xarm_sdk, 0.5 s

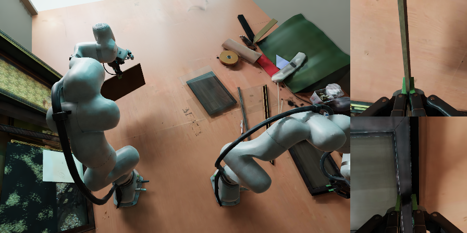R -63 -925 43, -1 -1 -100, -99 -17 1, 20. L 569 362 305, 0 0 -100, -83 -56 0, 6. Camera -187 40 1168, 48 -2 -88, -1 -100 2
right.set_servo_cartesian([-63.5, -925.3, 43.3, 179.5, -0.5, -80.3])
right.set_gripper_position(184)
left.set_servo_cartesian([569.2, 361.9, 305.2, -179.8, -0.1, -56.1])
left.set_gripper_position(58)

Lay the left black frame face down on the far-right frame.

right.set_servo_cartesian([-77.0, -943.9, 48.3, 179.8, -0.1, -79.8])
right.set_gripper_position(0)
left.set_servo_cartesian([568.9, 361.9, 305.3, -179.8, 0.0, -56.1])
left.set_gripper_position(0)
